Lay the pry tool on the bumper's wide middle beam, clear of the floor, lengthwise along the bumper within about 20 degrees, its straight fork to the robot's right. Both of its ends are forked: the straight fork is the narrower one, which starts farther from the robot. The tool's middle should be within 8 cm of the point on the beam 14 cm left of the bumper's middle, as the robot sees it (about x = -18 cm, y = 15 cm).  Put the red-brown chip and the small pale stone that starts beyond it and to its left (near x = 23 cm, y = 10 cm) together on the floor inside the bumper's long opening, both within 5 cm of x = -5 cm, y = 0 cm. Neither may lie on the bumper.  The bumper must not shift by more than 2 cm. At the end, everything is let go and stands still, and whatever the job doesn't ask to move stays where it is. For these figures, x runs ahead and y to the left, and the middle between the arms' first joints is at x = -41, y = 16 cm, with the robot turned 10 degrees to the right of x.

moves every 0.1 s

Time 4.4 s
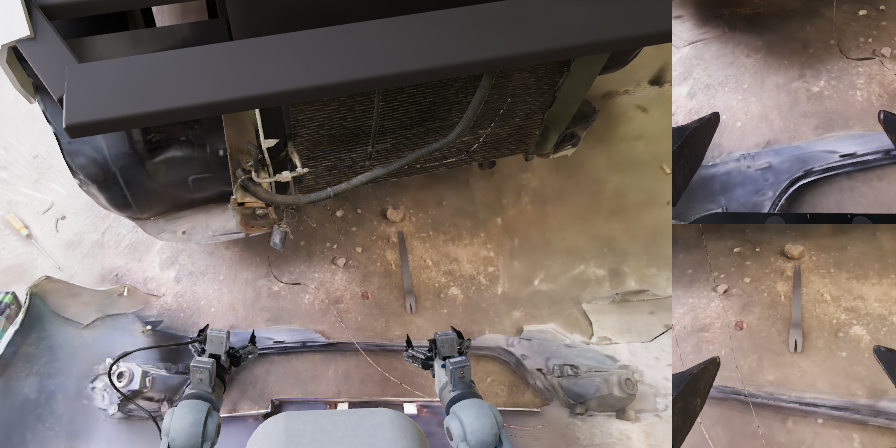C562 R553818348488561579599498517101e590758204 L443815348506557582600503491102e428762197

R500505507496501500493
R500511514491501499493
R499517529486502499480
R498523538481503498483
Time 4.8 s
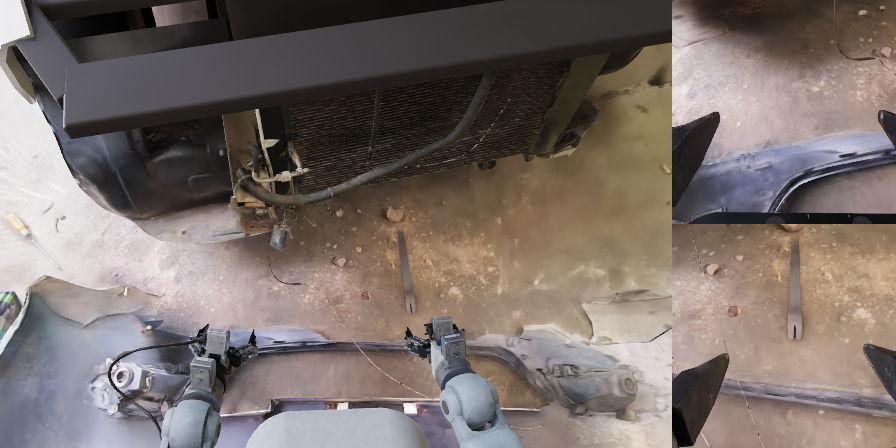C562 R552824355490572568599501514087e591762218 L443815348506557582600503491101e428762197

R498526547478504498470e583474639
R505536548471503494478e574452663
R512544554467504492470e543440672
R521547559466505490480e513428672
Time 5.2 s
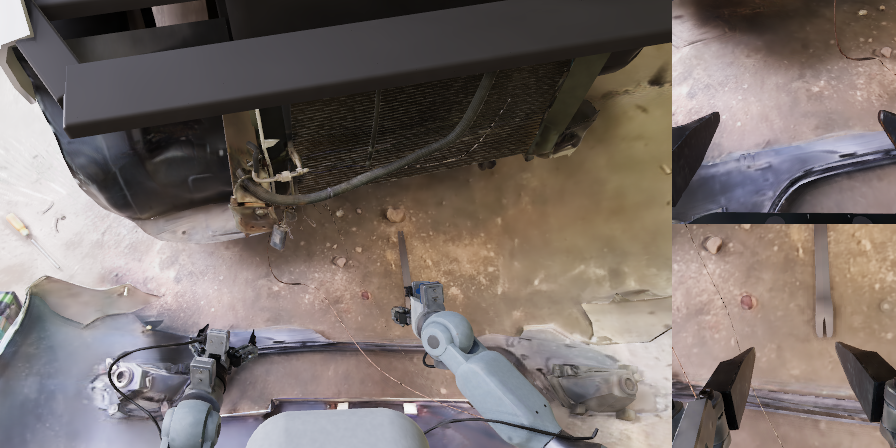C562 R543833366487586549599507513057e607756257 L443815348506557582600503491101e428762197

R532552558472505489481e487439641
R538553557481506489489e466454607
R533551542492504492494e462480561
R520550521498502495500
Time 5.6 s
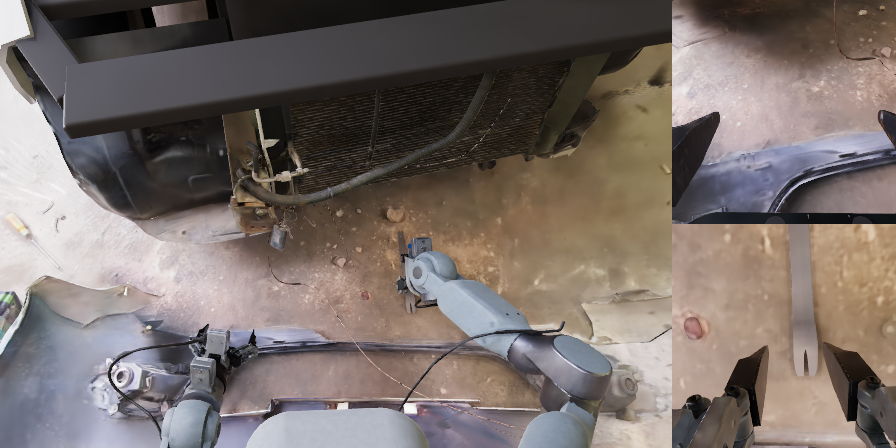C562 R549855385497597525600501508038e597740298 L443815348506557582600503491101e428762197

R511541507498501498500
R507528505
R506514504e490497509
R505505502e497495506
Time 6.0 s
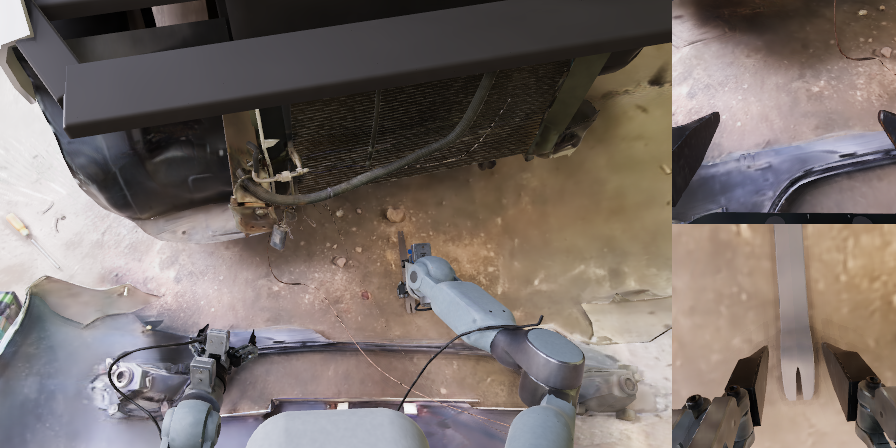C562 R551865386498597523600500507038e589742302 L443815348506557582600503491101e428762197

R502500502
hold
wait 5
R500503500
R500506499
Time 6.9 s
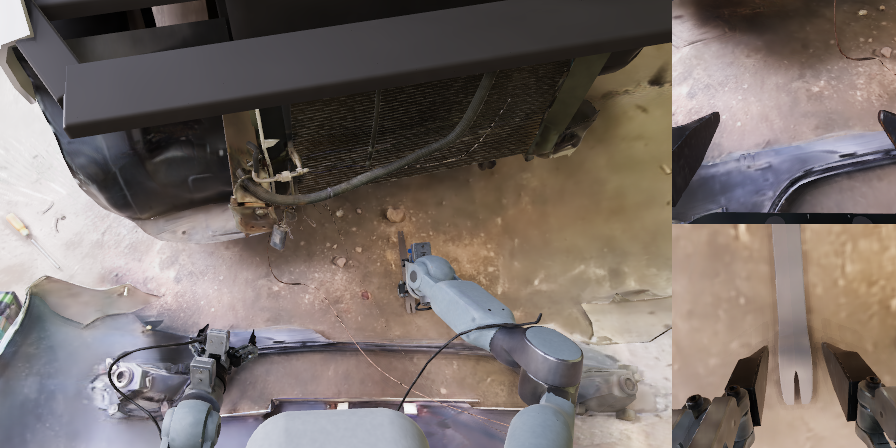C562 R551866387498597523600500507038e589741303 L443815348506557582600503491101e428762197

R501506499500499500500
R501507498e498494506
R501507498e497493508
R502505500500498499500
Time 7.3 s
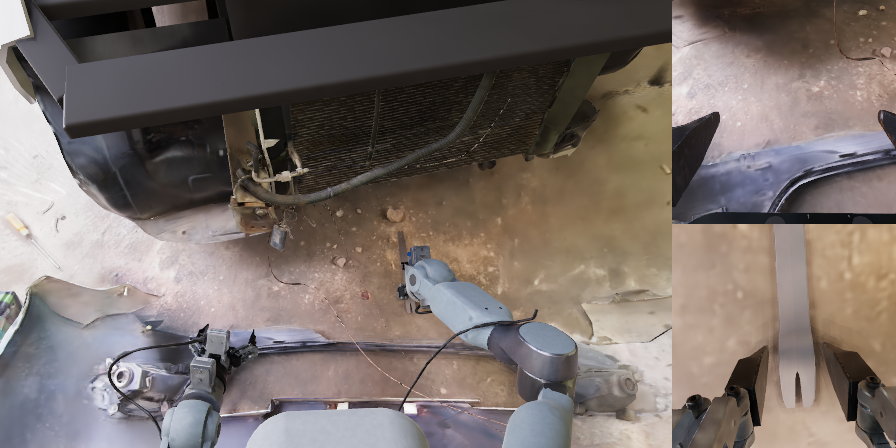C562 R551869386498597523600500509038e588740304 L443815348506557582600503491101e428762197

R501505500
R501507499
R501506499
R501505498e497495506
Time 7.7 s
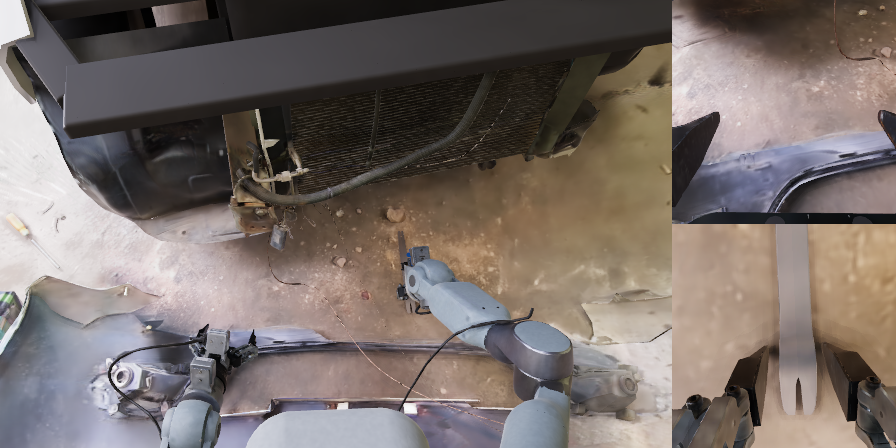C562 R550870387497597524600501509038e586740305 L443815348506557582600503491101e428762197

R500500500
R500500500500500500500
hold
hold
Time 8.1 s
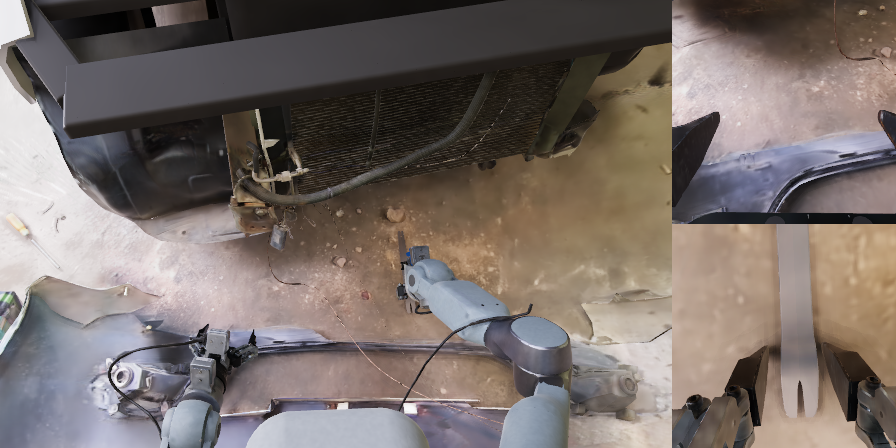C562 R550870387497597524600500509038e586739306 L443815348506557582600503491101e428762197

R500501499500500500461
R500501499500500500461
R500501499500500500473
R500501499500500500477
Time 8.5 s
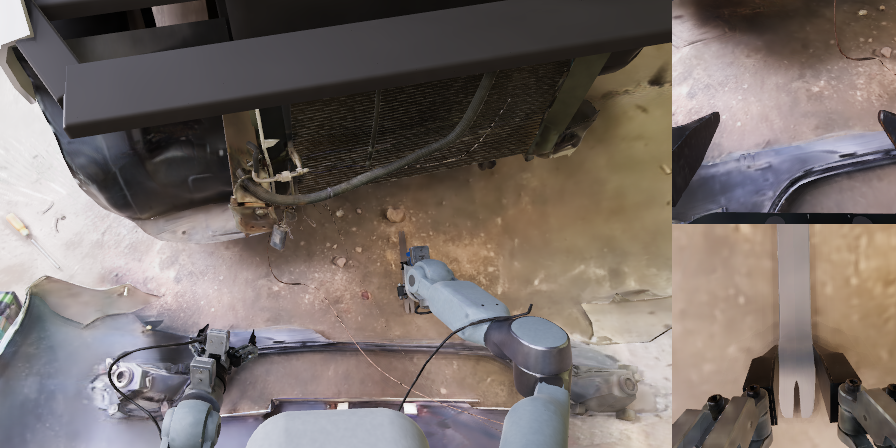C562 R550870387497597524600501509023e586739306 L443815348506557582600503491101e428762197

R500500499500500500477
R500500499500500500477
R500497499
R500492499
R500489501
R498487503
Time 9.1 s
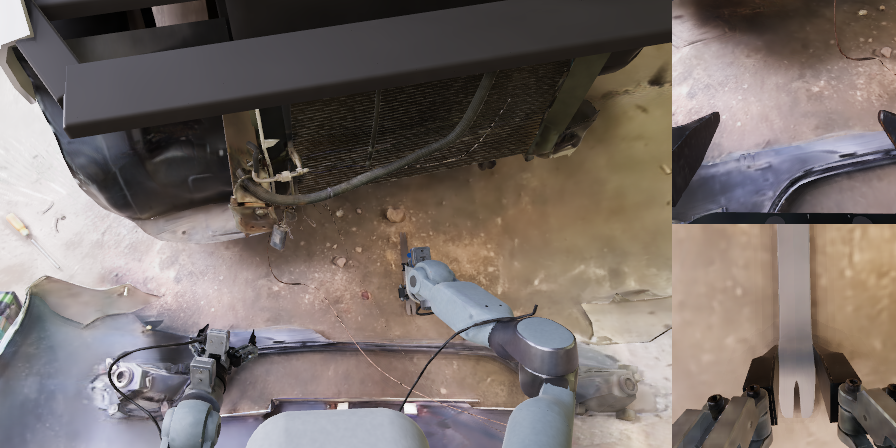C562 R551868386498597523600500509023e588738306 L443815348506557582600503491101e428762197

R498490504
R498495503
R499497502
R500497502
R500498502
R500498502
R500498502
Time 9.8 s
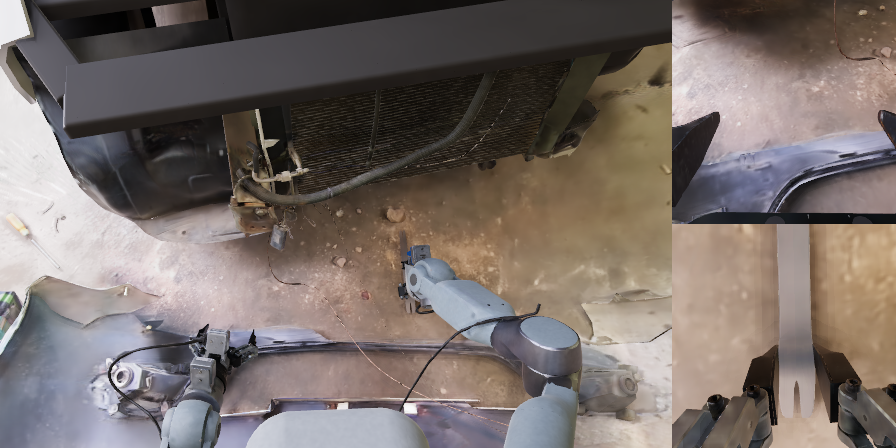C562 R550867386497597524600501509023e589737306 L443815348506557582600503491101e428762197

R500498502
hold
hold
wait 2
R499500503500495499490
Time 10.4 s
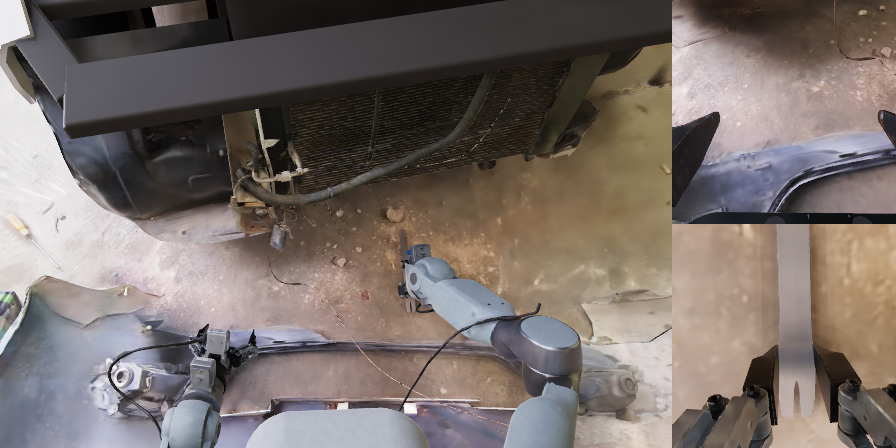C562 R550866387497597524599501510023e589737306 L443815348506557582600503491101e428762197

R499500507501491497490
R500500513503484495490
R498500516503477493490
R500500518503474491490e480485520
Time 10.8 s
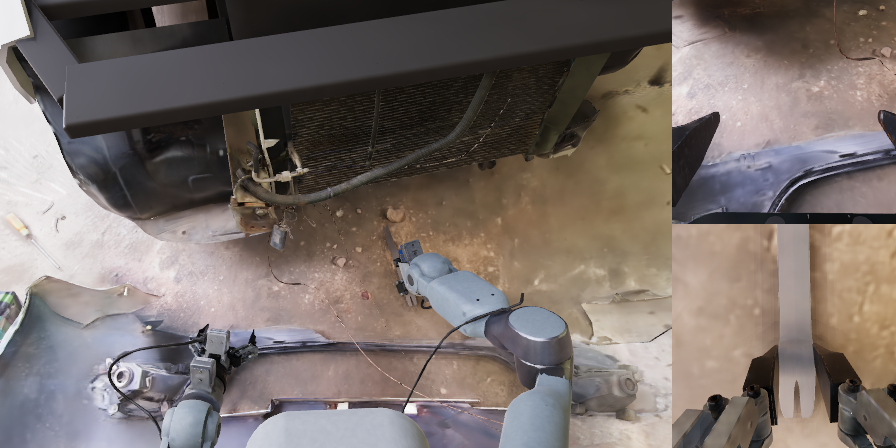C562 R548866392497596526593493536023e584734310 L443815348506557582600503491101e428762197

R500500521504473491490e477485519
R503499523505472491490
R503500522504472491490
R502500521504472490490
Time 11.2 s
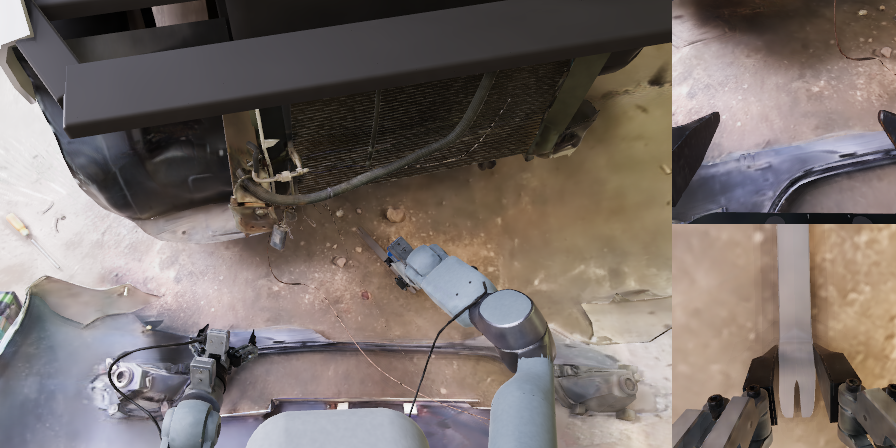C562 R547866400496595531569480569023e575730316 L443815348506557582600503491101e428762197

R501499522505473491490
R501500519505474492490
R501501517505476492490
R497504510505479495490
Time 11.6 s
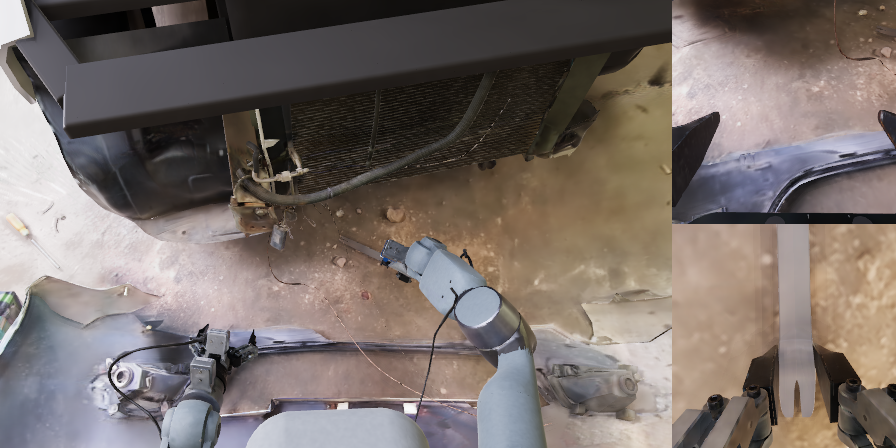C562 R545866408494593536538469587023e568731318 L443815348506557582600503491101e428762197

R493506504505481497490
R495506496502485498490
R496503494501487499490
R495501493500489499490e508500498
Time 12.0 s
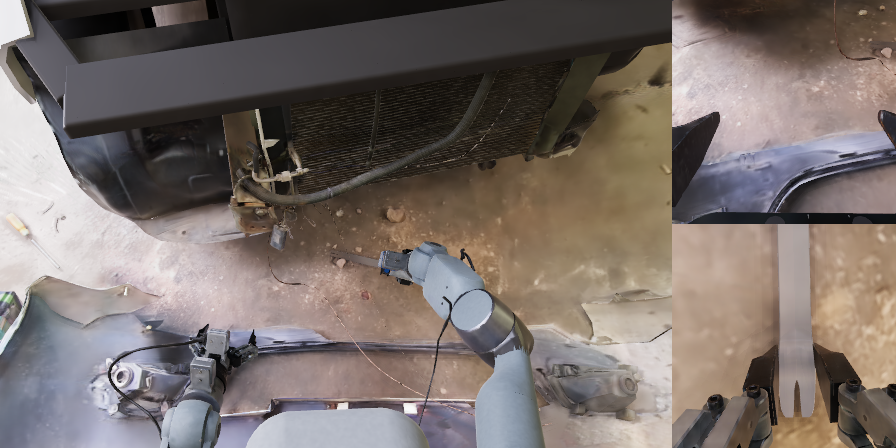C562 R543867407488592537517465592023e567732317 L443815348506557582600503491101e428762197

R496501492500489499490e510500498
R494501492500491501490
R494501491500491501490
R497501495500495500490
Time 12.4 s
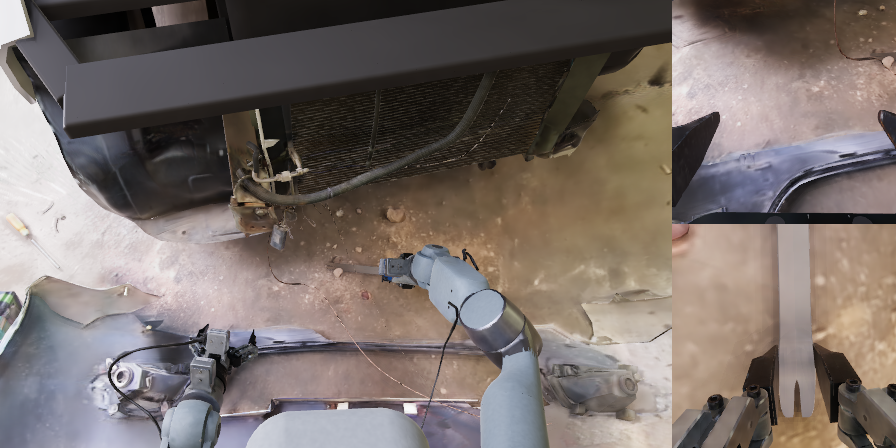C562 R541868404483592536506465593023e570731317 L443815348506557582600503491101e428762197

hold
hold
hold
R501499500499504500490
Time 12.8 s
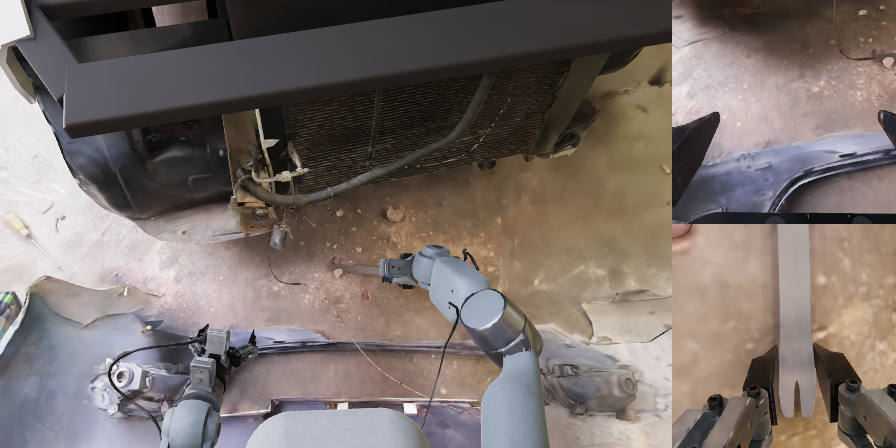C562 R541868404484592535506465594023e570731317 L443815348506557582600503491101e428762197

R502499501499508500490
R500496500496513502490
R501494498494516504490
R501489496489518507490
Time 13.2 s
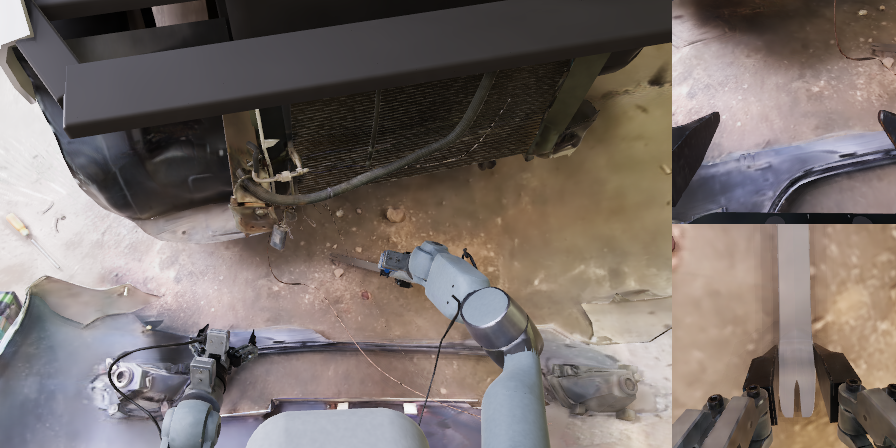C562 R542866402487594531525473593023e571730318 L443815348506557582600503491101e428762197

R502486492485520509490
R504481491486523510490
R503478488487525510490
R501476477491527507490
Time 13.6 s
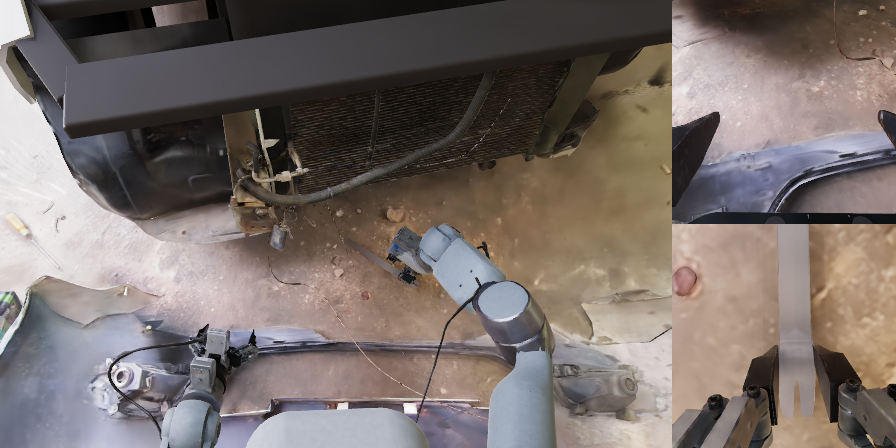C562 R545859397484597518559495581023e578727317 L443815348506557582600503491101e428762197

R495473469495528505490
R486470458497527504490e562491474
R483470455499526503490e553500469
R479470454499526504490
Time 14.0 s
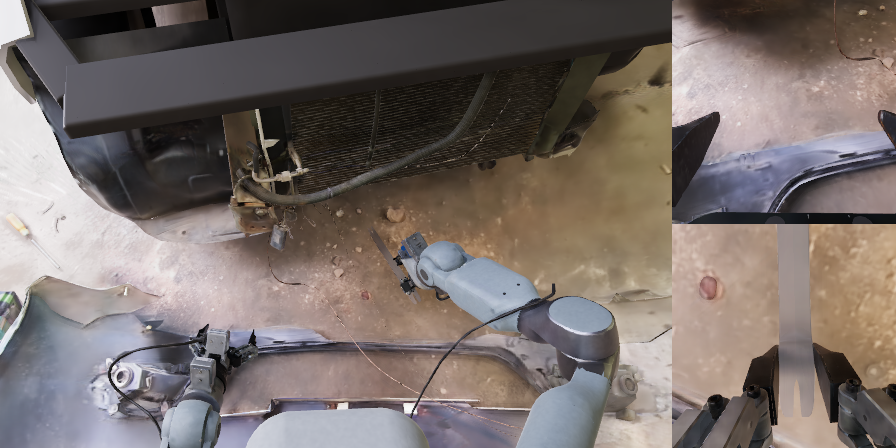C562 R547849386490597521585498552023e599722310 L443815348506557582600503491101e428762197

R483470454499527503490
R478472454499528503490
R471474451499528504490e514503485
R458482449497524506490e503507492
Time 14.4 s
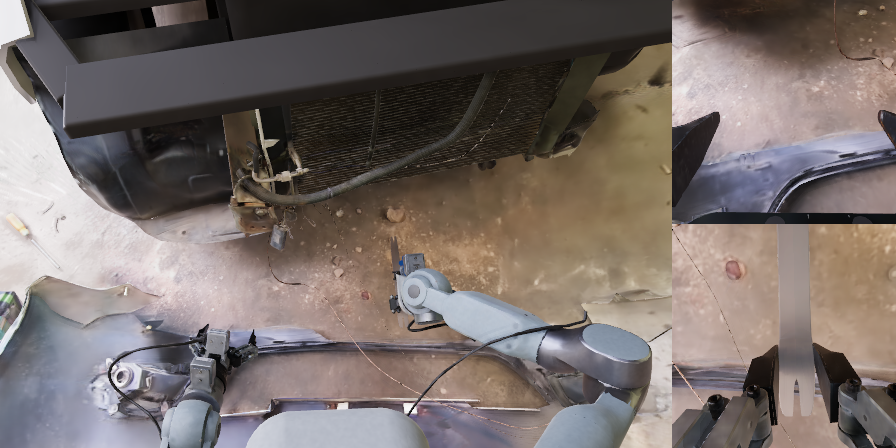C562 R540838365497597523600502507023e609726299 L443815348506557582600503491101e428762197

R453487451497521505490
R449492452497521506490
R445493451497520507490
R448494452496520506490
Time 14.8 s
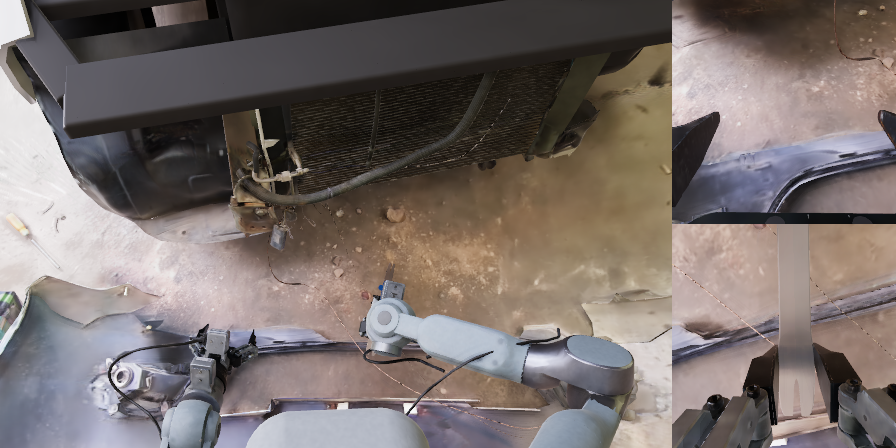C562 R522835346497598520596508474024e604734297 L443815348506557582600503491101e428762197

R449494451495520506490
R452495450495523507490e477531490
R455496448494525508490e477531488
R460499446492526508490
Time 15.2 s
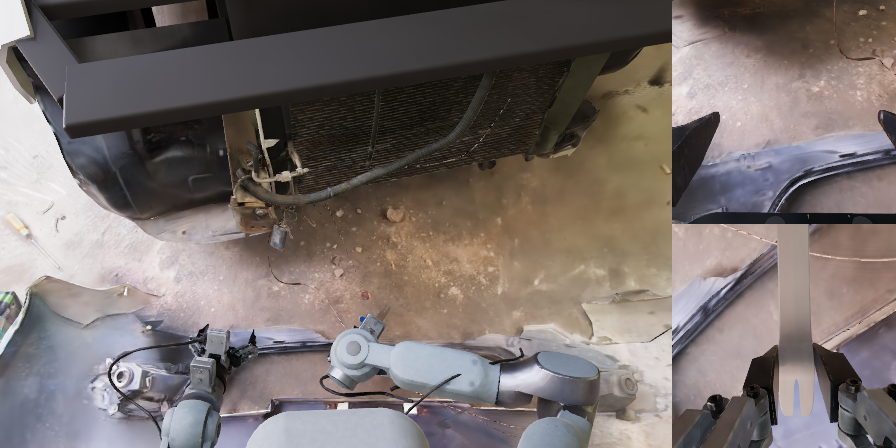C562 R504833326494599514580513442024e595746293 L443815348506557582600503491101e428762197

R464500448491527508490
R470501450491527508490
R473502451491527507490
R476503453491527507490
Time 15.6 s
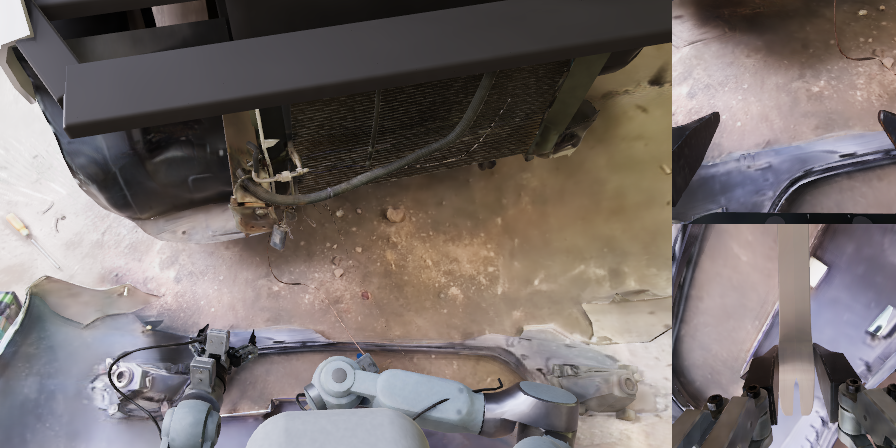C562 R493834307488599507550512414024e588758281 L443815348506557582600503491101e428762197

R476505452490527508490
R484515460490523505490
R490522473492519502490
R496527488496513500490
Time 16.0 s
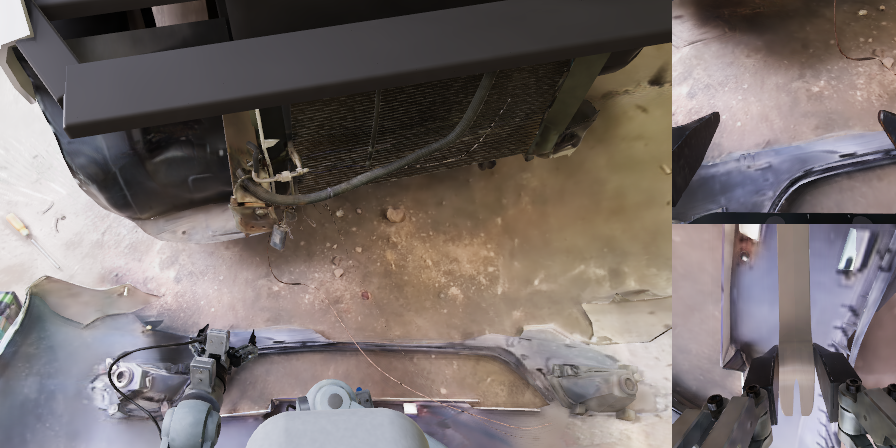C562 R487839295484599501523505403024e575773249 L443815348506557582600503491101e428762197

R496530491497507499490
R497529496498503499490e479505476
R495528497e478504476
R495527495
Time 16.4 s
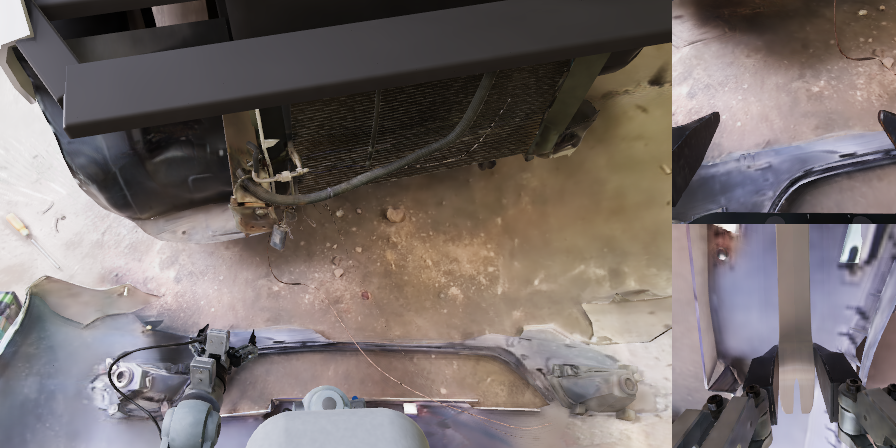C562 R485850294484599501519504402024e568775240 L443815348506557582600503491101e428762197

R496525495
R498521497
R499518497
R500517497e490501490
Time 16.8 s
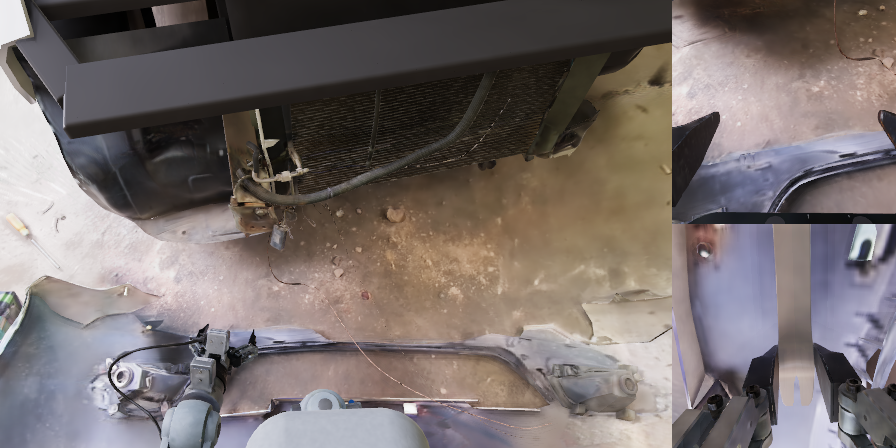C562 R483857293484599500519503402024e565775238 L443815348506557582600503491101e428762197

R499516497e490501490
R500511497499500500514
R501505497499500500514
R500502498500500500511
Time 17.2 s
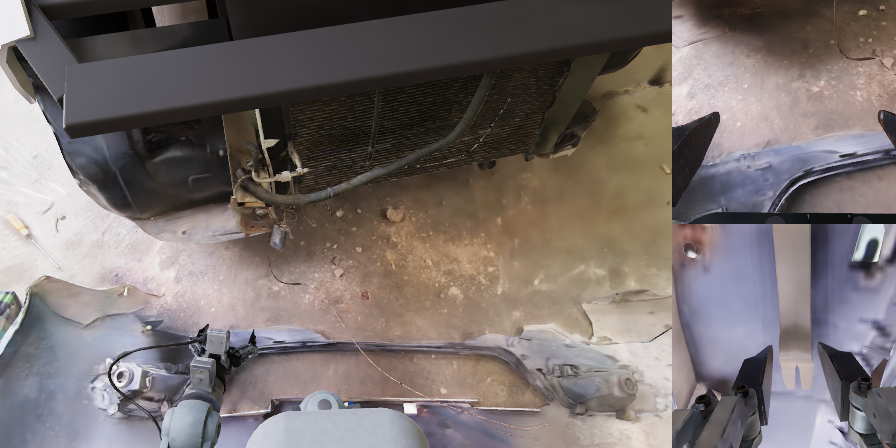C562 R483861293484599500519503402034e563775236 L443815348506557582600503491101e428762197

hold
hold
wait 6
R500490501
R500480502
